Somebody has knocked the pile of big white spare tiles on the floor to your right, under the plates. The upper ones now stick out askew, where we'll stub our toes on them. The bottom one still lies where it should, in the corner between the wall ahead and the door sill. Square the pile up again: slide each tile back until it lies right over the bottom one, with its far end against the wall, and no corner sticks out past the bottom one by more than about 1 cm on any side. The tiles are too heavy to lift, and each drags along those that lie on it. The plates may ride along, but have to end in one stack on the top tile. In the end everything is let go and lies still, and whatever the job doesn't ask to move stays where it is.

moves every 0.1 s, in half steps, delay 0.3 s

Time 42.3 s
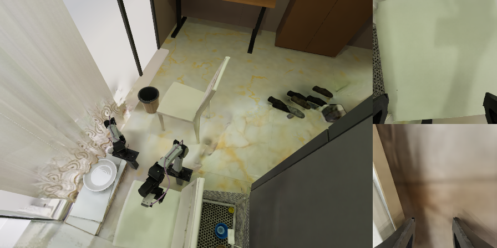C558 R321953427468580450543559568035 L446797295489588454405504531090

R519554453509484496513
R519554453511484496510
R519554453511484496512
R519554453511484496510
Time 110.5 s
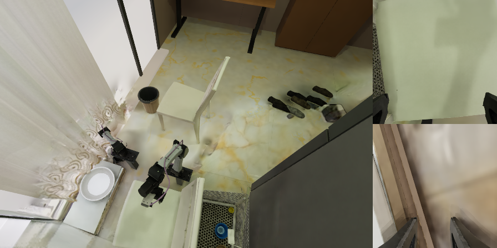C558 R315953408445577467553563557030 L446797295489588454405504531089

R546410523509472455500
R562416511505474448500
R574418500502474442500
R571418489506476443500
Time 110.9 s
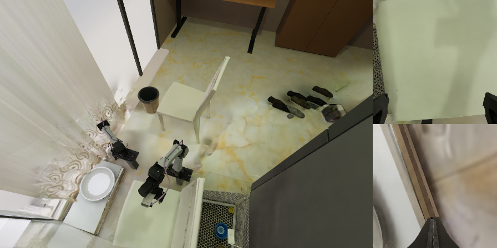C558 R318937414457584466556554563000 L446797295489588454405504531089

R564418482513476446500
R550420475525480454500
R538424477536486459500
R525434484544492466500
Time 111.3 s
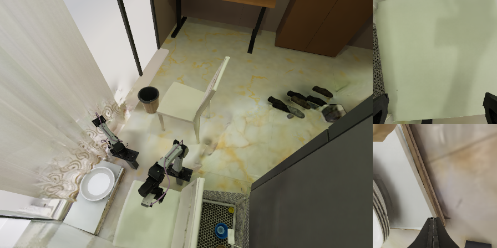C558 R324923416481592466557538573000 L446797295489588454405504531089

R512444491551496471500
R502474491554498476500
R501500485555500482500
R502536483555500488500
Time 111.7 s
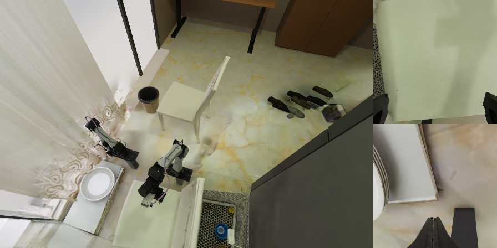C558 R327911409499598482549516585000 L446797295489588454405504531089

R499560486556502494500
R492554500545508501500
R479558515535512509500
R464566522524516517500
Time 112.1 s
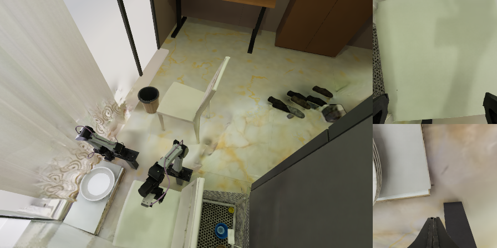C558 R329914402511599504538492592000 L446797295489588454405504531089

R478582519519514514500
R486586519517510511500
R478586521513506514500
R470570521512506516500
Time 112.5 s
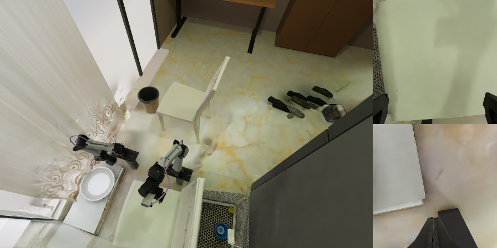C558 R329926401513598514540482590000 L446797295489588454405504531089

R469562525512506516500
R471552527510504516500
R471548529509504514500
R481530525508502510500
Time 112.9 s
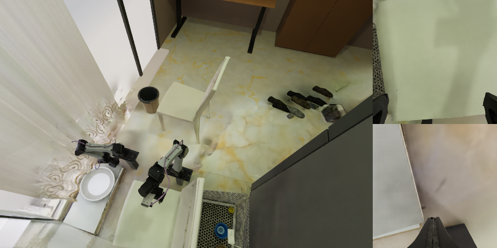C558 R329939402512598516541481589000 L446797295489588454405504531089

R480524523508500510500
R480522523510500510500
R484524522510500508500
R486522521510502506500
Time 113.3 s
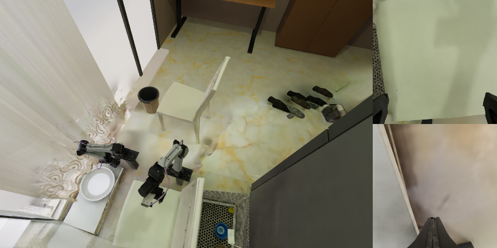C558 R328945404508598516543482589000 L446797295489588454405504531089

R488518521510502506500
R488518521510502506500
R490518521510502506500
R492516520510502506500
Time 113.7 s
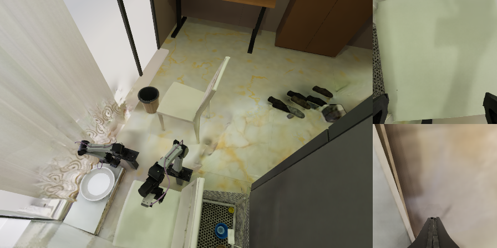C558 R326949405507598516543483589000 L446797295489588454405504531089

R492510520510502506500
R492504518510502506500
R489502517510502506500
R491500516510502506500
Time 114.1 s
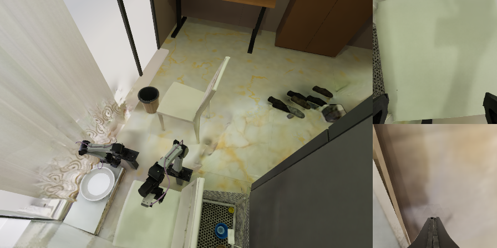C558 R326952406506599516542483589000 L446797295489588454405504531089

R491500516509502504500
R493500516509502504500
R495500513507502503500
R496500509505502503500
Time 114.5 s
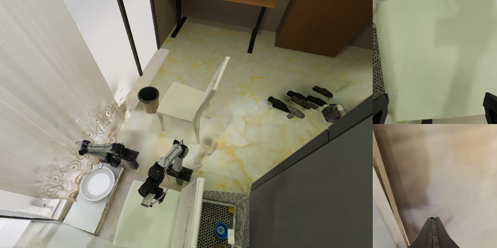C558 R326952406505598517542483589000 L446797295489588454405504531089

R497500505
hold
hold
hold
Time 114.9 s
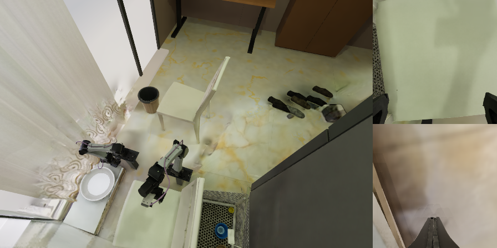C558 R325952408504598520543481588000 L446797295489588454405504531089

hold
R501508496494502501500
R500516492490502502500
R499522488487502505500
R497524484483502506500
R495518475482500504500
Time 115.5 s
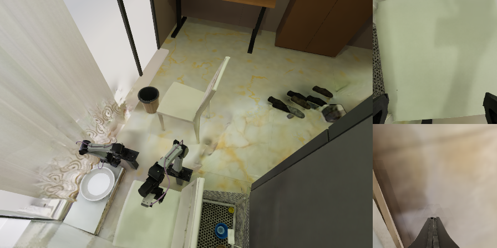C558 R325953408504598519545482588000 L446797295489588454405504531089

R493510467480498504500
R494504454476498503500
R498506443470498502500
R501506428464498502500
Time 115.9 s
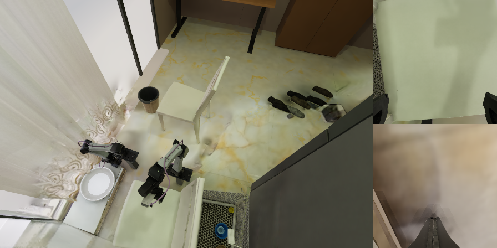C558 R326956407503599515547485587000 L446797295489588454405504531089

R502506416455498501500
R506506405449498501500
R507506392443498500500
R510504383436498499500
R512504375432498498500
R511504371428498499500
R514502364426498498500
R500500500500500500500
R500500500500500500500
R497502507
R497502503
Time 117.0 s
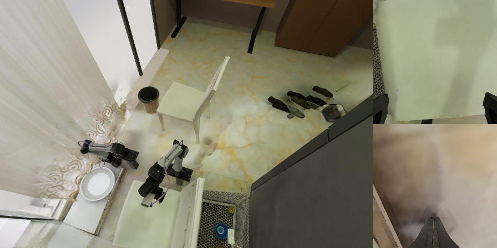C558 R326956407503599514546486588000 L446797295489588454405504531089

R504478499495490497500
R515454493494480493500
R526444480487472488500
R522446469481466490500
R513464466480470492500
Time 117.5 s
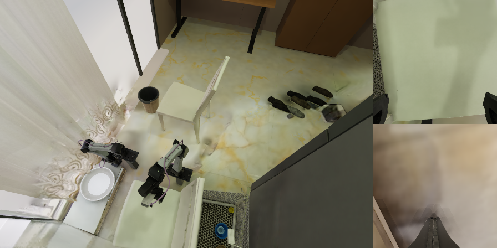C558 R328954408505599514544485589000 L446797295489588454405504531089

R514476468482476492500
R514482470484480491500
R513482473484484493500
R511480473484484493500
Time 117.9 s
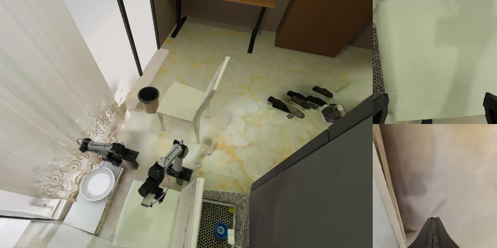C558 R332948405508599509531489594000 L446797295489588454405504531089

R513480475486486493500
R509482478489488494500
R504484483491490496500
R503486485491494498500
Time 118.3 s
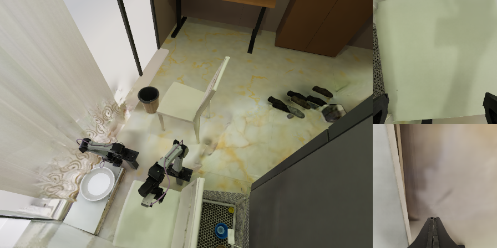C558 R334947403510599505526493596000 L446797295489588454405504531089

R501486487493494497500
R499488488493496497500
R497488488493496497500
R498490490494496499500
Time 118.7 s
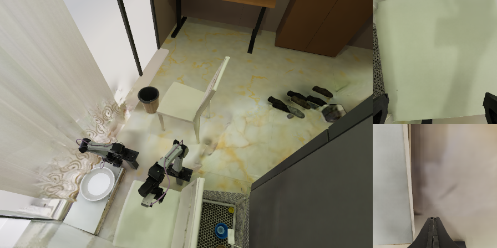C558 R334946402511599504524494597000 L446797295489588454405504531089

R503494493
R507496496
R506500499
hold
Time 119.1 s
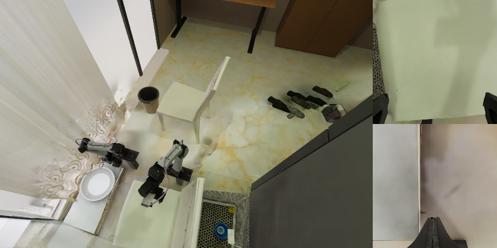C558 R333945401511599502522496597000 L446797295489588454405504531089

hold
hold
R499506496498502500500
R498512492497502503500
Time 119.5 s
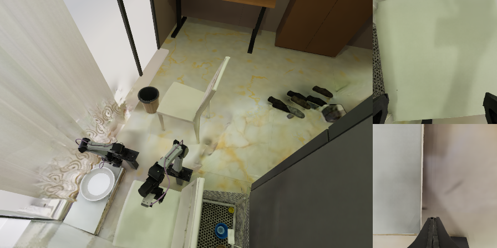C558 R334945400512599501521497598000 L446797295489588454405504531089

R498512482490502502500
R498510472486502501500
R499508459480500500500
R504506450473500500500
R505504436465500499500
R506500421455500499500
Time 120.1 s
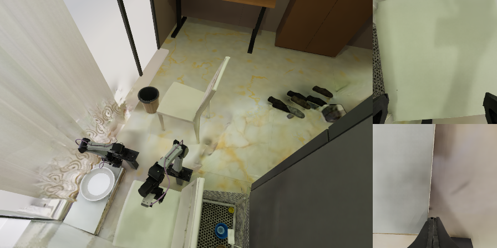C558 R334945399511599498521499598000 L446797295489588454405504531089

R507498408449500499500
R507494398440498499500
R509492388434498498500
R509488379428498499500
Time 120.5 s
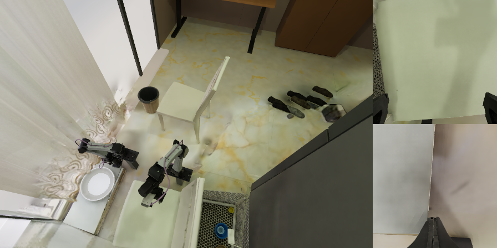C558 R334945399511599499521499598000 L446797295489588454405504531089

R510486373424498498500
R509484369422498498500
R508484367420498499500
R506484366420498499500
R502484367420500501500
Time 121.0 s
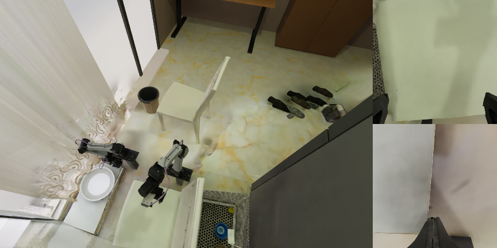C558 R335945398513599498521499598000 L446797295489588454405504531089

R498482369420502501500
R495482370421504503500
R490482375421504505500
R486484376423506504500
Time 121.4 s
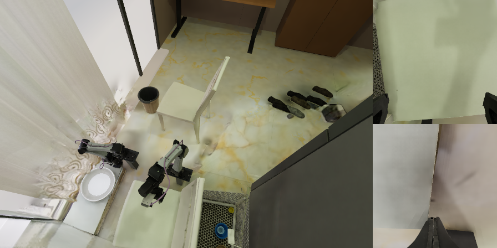C558 R338945397517599496520501598000 L446797295489588454405504531089

R486484376424506506500
R486482376423506504500
R486482376423506504500
R484482377423508504500
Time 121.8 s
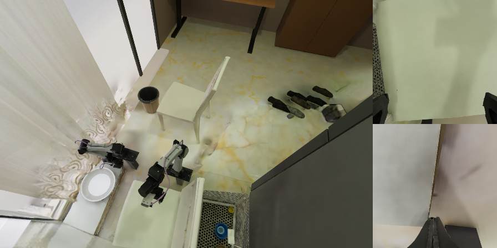C558 R339945396518598494520502598000 L446797295489588454405504531089

R482482377424508506500
R480482379426508506500
R478482380426508506500
R476482380426510506500
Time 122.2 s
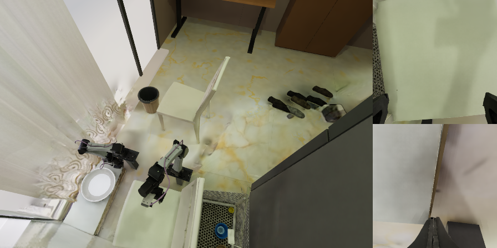C558 R340944395521597492520504598000 L446797295489588454405504531089

R477482382426510508500
R475482383426510508500
R473482383426512508500
R473482383426512508500
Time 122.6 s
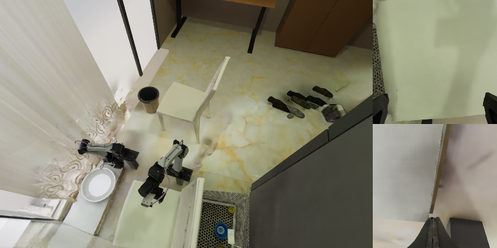C558 R341944394523597490521505598000 L446797295489588454405504531089

R471482384428512509500
R473482383426512508500
R473482383426512508500
R473482383426512508500
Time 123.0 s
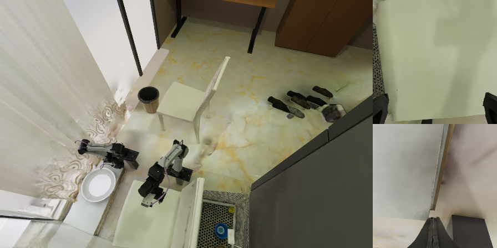C558 R342944393525596489521506598000 L446797295489588454405504531089

R473482383426512510500
R472492410443512510500
R473500432457510509500
R474500434459510511500
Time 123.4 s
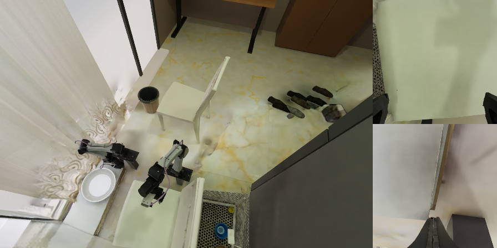C558 R342944393526596489521506598000 L446797295489588454405504531089

R473504453470510511500
R474508467478508511500
R473510477484508512500
R474512485488508511500
R473514487490506510500
R474514493494504511500
R473514500496504511500
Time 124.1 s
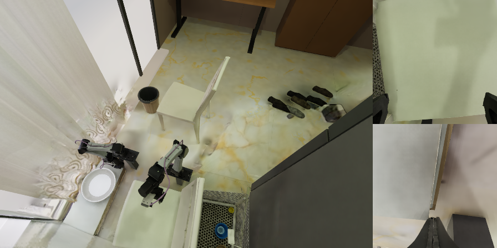C558 R342944393526596488522506597000 L446797295489588454405504531089

R475516505500504510500
R476516511503502512500
R481514514506500509500
R487514515506500507500
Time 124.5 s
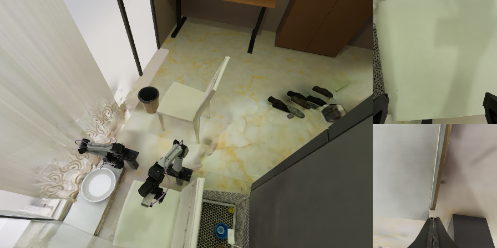C558 R342944394525596487524507597000 L446797295489588454405504531089

R493512514505500505500
R494512511505500503500
R496510509
R497510507
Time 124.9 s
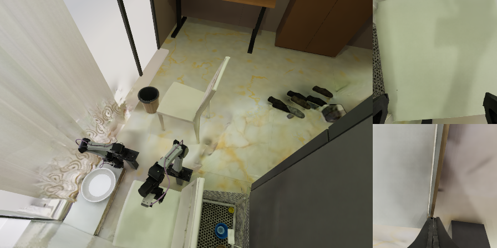C558 R340945395522597488524506597000 L446797295489588454405504531089

R499510506
R499510506
R501508506
R503504503
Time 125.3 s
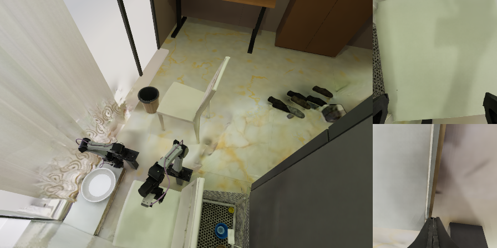C558 R339945395521597489523506597000 L446797295489588454405504531089

hold
hold
hold
hold
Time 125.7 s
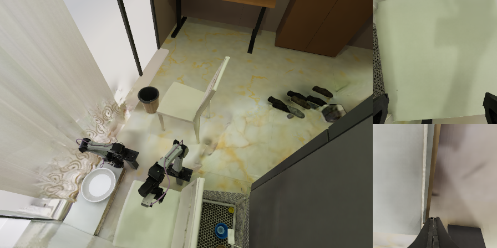C558 R339946396521597490523505597000 L446797295489588454405504531089

hold
R473478518514508507500
R445456538529514512500
R430418546538518516500
R419392544542520522500
R442372537537520519540
R472362533532520516540
R501374543506518507528
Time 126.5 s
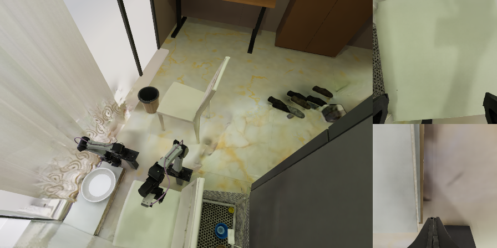C558 R329936401512599503529494596000 L446797295489588454405504531089

R513388552480512502500
R522432553461506500500
R526464535449494501500
R529506504442478504500
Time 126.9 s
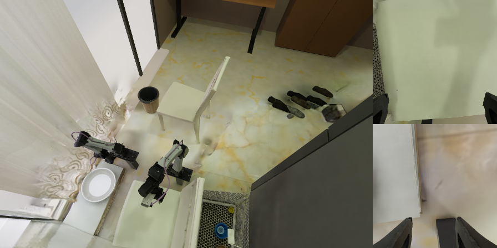C558 R324916408503600509540490591041 L446797295489588454405504531089

R526530486437472510500
R518548478436472516500
R514552470437474520500
R512548463437476522500
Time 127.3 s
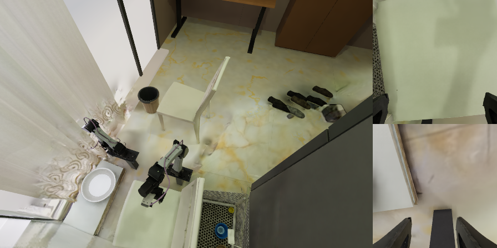C558 R328915417502599487544511589041 L446797295489588454405504531089

R511544457438478524500
R518536441435480520500
R522530432434482518500
R524522423432484517500
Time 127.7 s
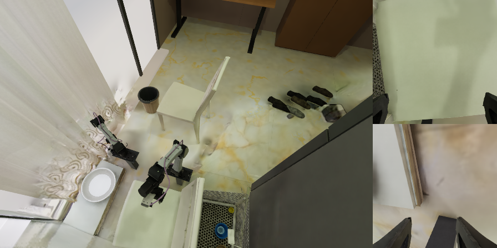C558 R330927418496592461535538586041 L446797295489588454405504531089

R525518419430486515500
R525512417429488513500
R525506417429490513500
R520484430444492508500
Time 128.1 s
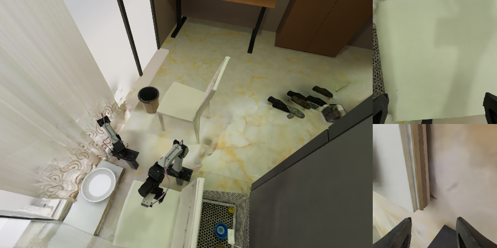C558 R333938412494578438525562575041 L446797295489588454405504531089

R517478437448494507500
R511474446454496504500
R509486455456498503500
R511474457461500500500
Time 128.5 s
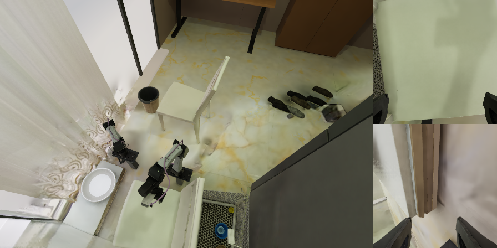C558 R336944404494561421517579560041 L446797295489588454405504531089

R510468459465500497500
R505466466469500498500
R500474471473500498500
R502476471475502497500
